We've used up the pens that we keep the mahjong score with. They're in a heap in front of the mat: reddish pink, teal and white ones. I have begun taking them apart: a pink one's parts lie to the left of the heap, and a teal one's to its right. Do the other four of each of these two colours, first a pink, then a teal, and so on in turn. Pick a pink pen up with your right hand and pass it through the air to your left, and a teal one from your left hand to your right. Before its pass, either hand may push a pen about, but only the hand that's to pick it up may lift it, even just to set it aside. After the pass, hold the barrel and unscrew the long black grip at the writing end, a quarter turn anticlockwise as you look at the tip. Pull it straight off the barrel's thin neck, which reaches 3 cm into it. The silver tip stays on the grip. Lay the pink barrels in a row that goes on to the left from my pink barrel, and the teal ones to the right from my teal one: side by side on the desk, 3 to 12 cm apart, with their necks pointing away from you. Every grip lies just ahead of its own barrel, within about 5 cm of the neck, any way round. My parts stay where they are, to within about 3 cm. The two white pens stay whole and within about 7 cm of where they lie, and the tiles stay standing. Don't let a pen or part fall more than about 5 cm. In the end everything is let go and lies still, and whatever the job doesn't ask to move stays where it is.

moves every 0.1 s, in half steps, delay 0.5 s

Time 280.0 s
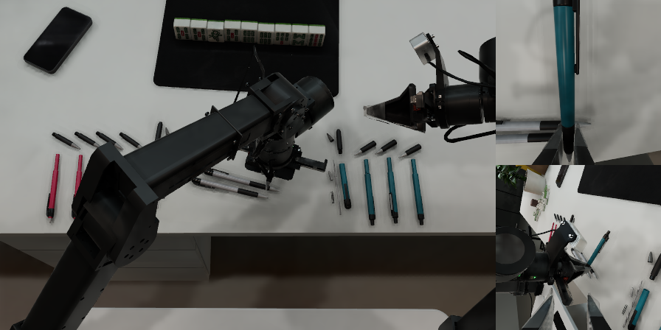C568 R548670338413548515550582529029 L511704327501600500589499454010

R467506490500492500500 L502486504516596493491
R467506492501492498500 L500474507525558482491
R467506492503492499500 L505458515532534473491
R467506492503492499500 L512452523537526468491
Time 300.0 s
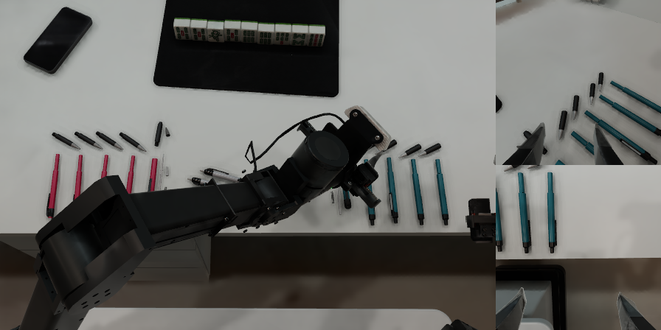C568 R598685300501597526600499500086 L547686332569548554562499422045

L454490487
L455494485500496500506
L440496479499494502506
L427490478499492502500
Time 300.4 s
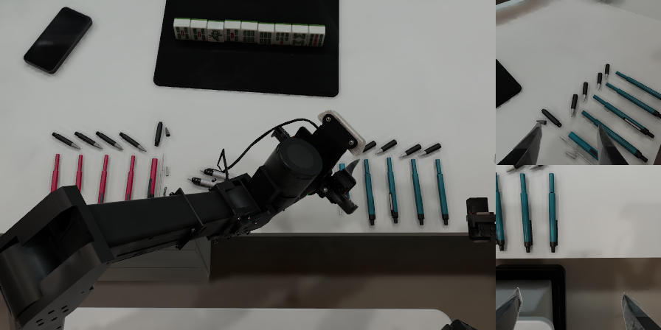C568 R598684300501597526600499500087 L537683329567548557565499424051

L456490488
L454496487499496502507
L440500479498494503507
L428494476498494503500
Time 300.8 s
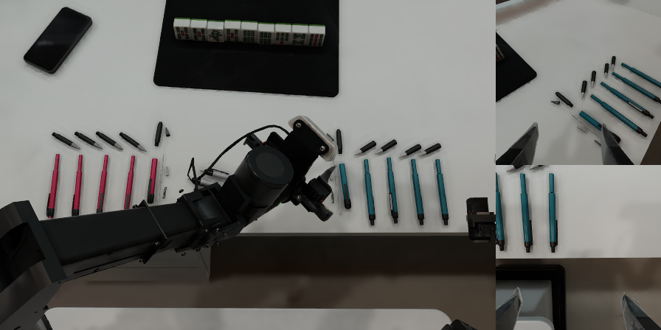C568 R598684300501597526600499500087 L526681325565549559568498427056

L453496486
L453500486498496503506
L440500479498494503506
L428496476498492503500
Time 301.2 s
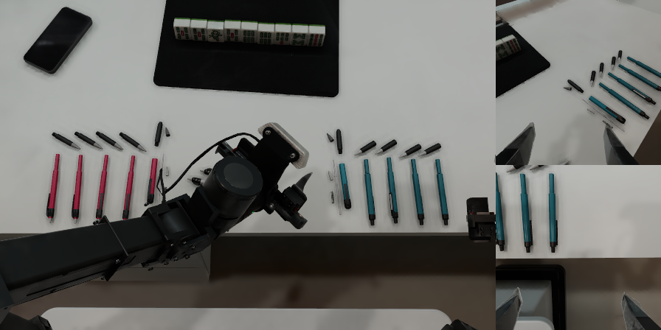C568 R598684300501597526600499500087 L514678321562549562571498430063

L453500486498494503500
L454502484496496502507
L440502479496494502507
L426496475496494502500
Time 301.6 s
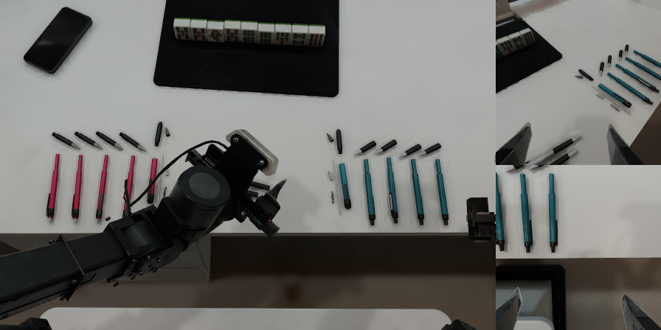C568 R598684300501597526600499500087 L505677318560549563573499432068

L455502483498496503500
L456504481497498505506
L441504477495496504506
L433498477495496504500
